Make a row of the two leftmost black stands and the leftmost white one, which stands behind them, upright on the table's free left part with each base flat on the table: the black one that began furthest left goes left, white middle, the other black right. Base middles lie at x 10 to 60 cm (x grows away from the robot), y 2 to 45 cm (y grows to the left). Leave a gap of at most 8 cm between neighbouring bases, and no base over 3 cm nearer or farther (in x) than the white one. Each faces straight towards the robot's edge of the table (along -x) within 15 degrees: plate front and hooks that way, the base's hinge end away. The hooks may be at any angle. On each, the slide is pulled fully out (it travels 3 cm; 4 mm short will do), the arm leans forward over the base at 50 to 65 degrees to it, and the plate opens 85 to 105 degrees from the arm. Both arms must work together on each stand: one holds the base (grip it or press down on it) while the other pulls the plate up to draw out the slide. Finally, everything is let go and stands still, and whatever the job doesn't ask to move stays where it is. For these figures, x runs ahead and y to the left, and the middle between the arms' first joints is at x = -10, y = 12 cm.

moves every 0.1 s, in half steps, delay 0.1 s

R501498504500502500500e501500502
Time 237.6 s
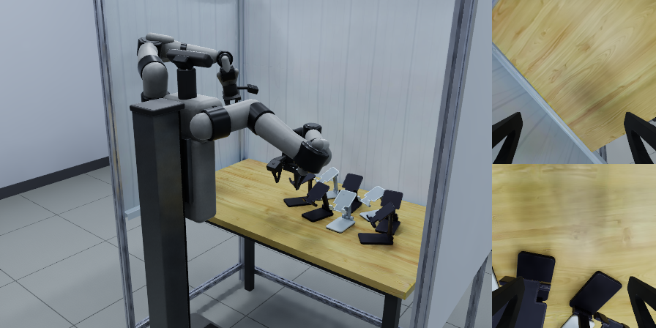C520 R539674662495600500425496567089e547616578 L491626734516597520516517403090e412555707

R506492516501508502500e505496509
R514486535503516503500e508490519
R524480556507524505500e513484531
R528472570508526504500e516478541
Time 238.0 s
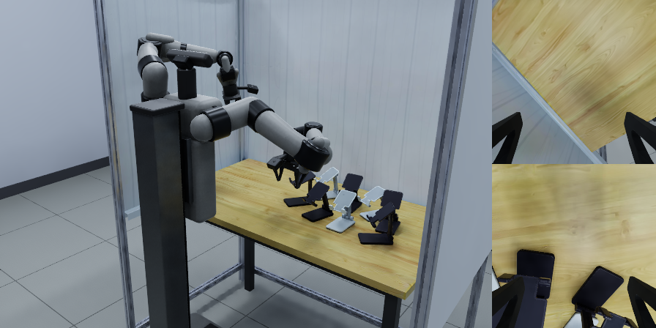C520 R540673666493600500431495572089e548614581 L491626734516597520516517403090e412555707

R532466578507528502500e517470548
R530464585507530499500e518462555
R532462588506530495500e516454560
R534462584505528490500e513446562
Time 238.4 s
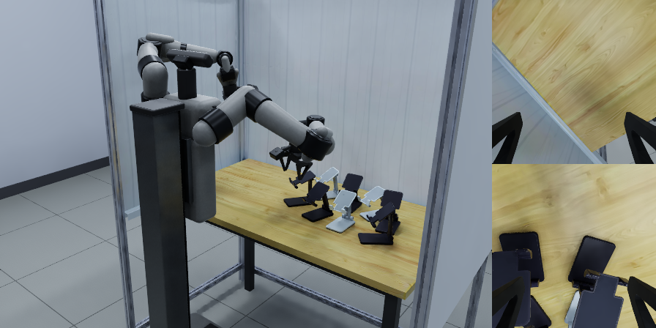C520 R546669680492600504448492585089e552608590 L491626734516597520516517403090e412555707

R536464577504526486500e509438560
R540466566503524482500e504434557
R542468556500522479500e498436554
R544466546501520476500e495440546
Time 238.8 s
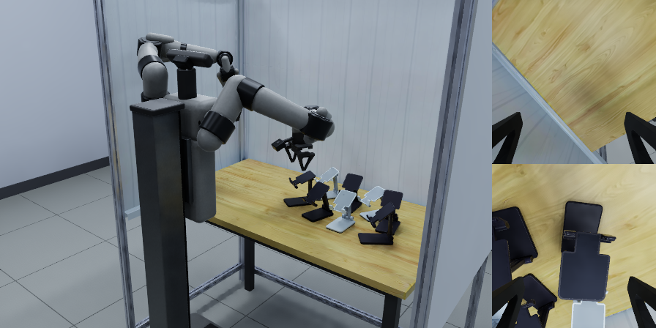C520 R552665691500600505462495592089e553599600 L491626734516597520516517403090e412555707

R541468536502516477500e491446536
R535474526503510482500e492458525
R524482516502506487500e494474515
R509492508502502493500e498490507
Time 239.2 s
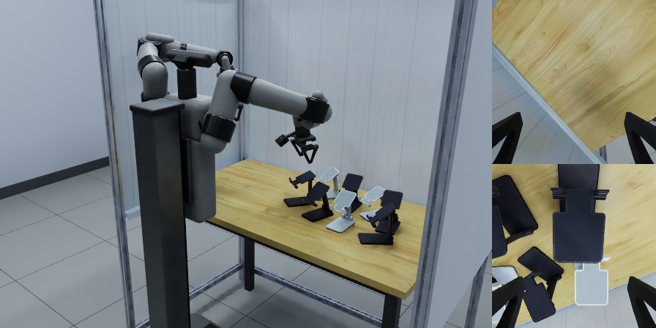C520 R561660698515599503474501596089e552588607 L491626734516597520516517403090e412555707

hold
hold
hold
hold
hold
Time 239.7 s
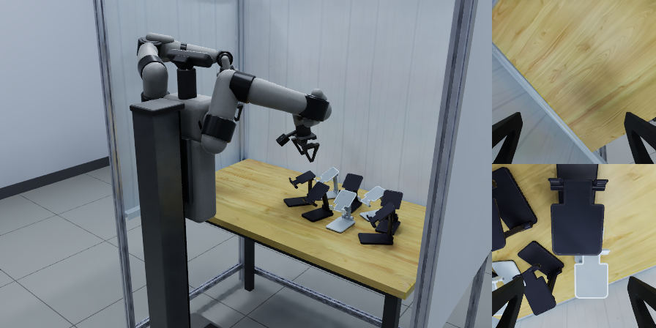C520 R561660699518598504474501597089e552587608 L491626734516597520516517403090e412555707

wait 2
R500512500500500500495
R500524500500500500495
R497524503
R496528501
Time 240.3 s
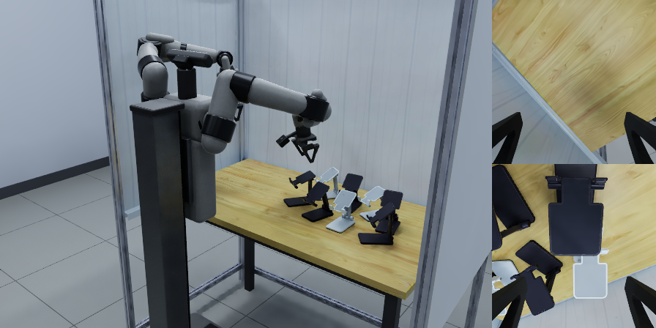C520 R562661699519598505474500597084e552588608 L491626734516597520516517403090e412555707

R500530503
R501532502
R498534501
R497532500
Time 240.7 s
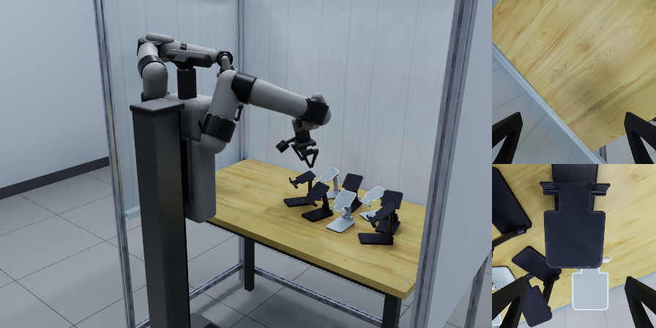C520 R562667699518598505474500596084e552591610 L491626734516597520516517403090e412555707

R498528501
R498526501
R501524502
R501522502
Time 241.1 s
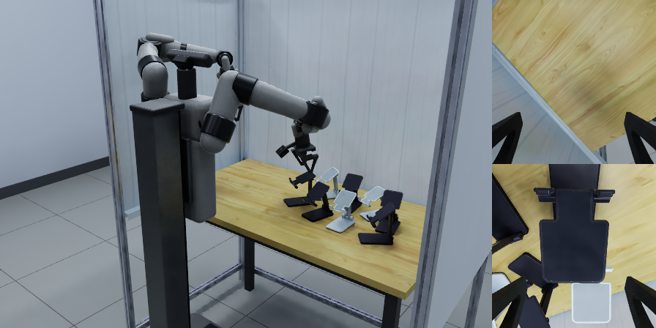C520 R562671700518598505474500596084e552593610 L491626734516597520516517403090e412555707

R501520502
R500518500
R500518500
R501516502
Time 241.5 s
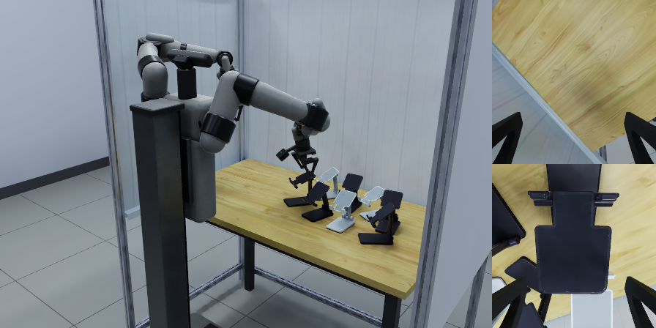C520 R562675700518598505474500597084e552595611 L491626734516597520516517403090e412555707

R500514500
R498512501
R500514500
R500514500
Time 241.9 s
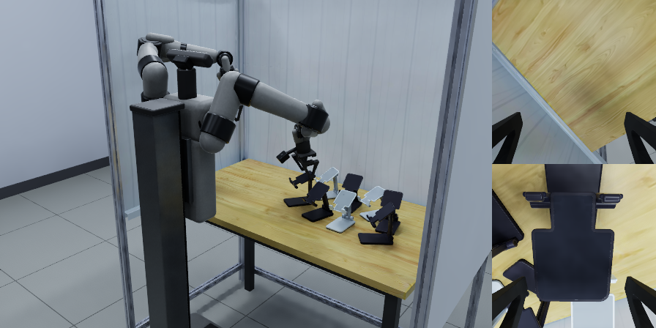C520 R563677700518598505474500597084e552596612 L491626734516597520516517403090e412555707

R499510498
R500510500
R501510502
R500512500
